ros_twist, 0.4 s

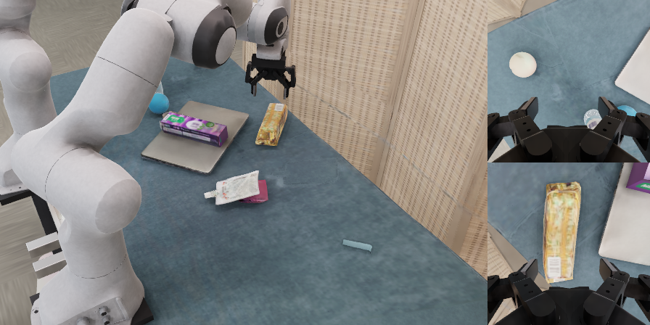R 633 124 102, -1 0 -100, -76 65 1, 82. L 539 456 190, 0 -1 -100, -40 -92 1, 80. Camera -71 -918 890, 39 66 -64, 86 -51 0

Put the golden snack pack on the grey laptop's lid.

right_twist: {linear: {x: 0.031, y: -0.007, z: -0.006}, angular: {x: 0.00, y: 0.00, z: -0.16}}
right_gripper: {position: 0.082}
left_twist: {linear: {x: -0.001, y: 0.000, z: 0.000}, angular: {x: 0.00, y: 0.00, z: 0.00}}
left_gripper: {position: 0.080}
